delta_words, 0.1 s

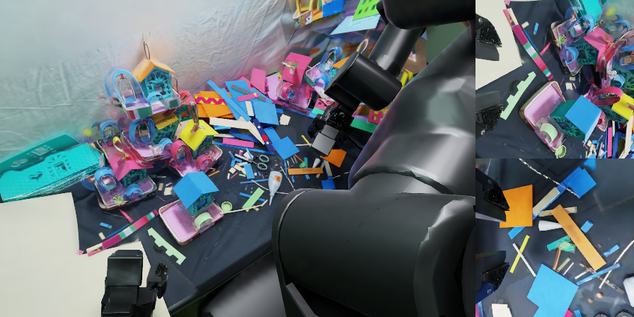R 371 718 572, 15 96 25, -85 0 52, 38. L -117 676 155, -6 73 68, 100 4 4, 40. Camera 805, 11 83 55, 99 -13 0

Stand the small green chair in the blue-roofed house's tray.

R left 26 up 7 away 3 cw 2 tipleft 3 close 1 L right 27 down 7 away 16 tipnear 4 cw 6 close 1
